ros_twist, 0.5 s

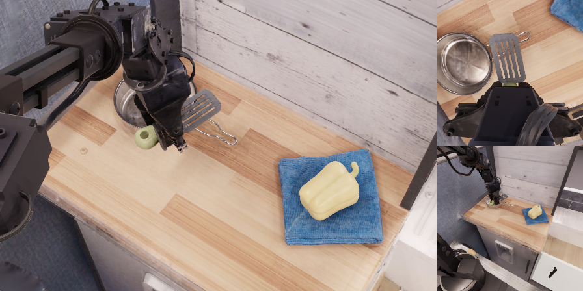R 283 95 75, 12 -4 -99, -41 -91 -1, 19. Camera 5 -166 595, 46 32 -83, 57 -82 0

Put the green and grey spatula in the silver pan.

twist: {linear: {x: 0.064, y: 0.086, z: -0.025}, angular: {x: -0.08, y: -0.24, z: -0.01}}
gripper: {position: 0.008}
